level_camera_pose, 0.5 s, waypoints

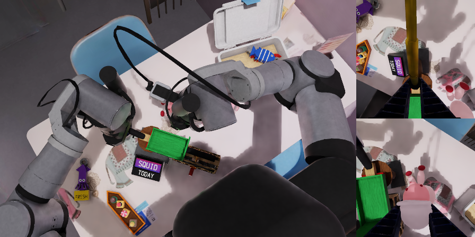R 3 776 211, -28 94 18, 43 -4 90, 42. L -151 800 158, 0 100 0, 31 0 95, 18. Camera 1014, 0 97 24, 100 0 0
R501694303472594518543496590042 L462700289500600500531500595018

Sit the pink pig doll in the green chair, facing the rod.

R494674281471594515555503584031 L462700289500600500532500595005
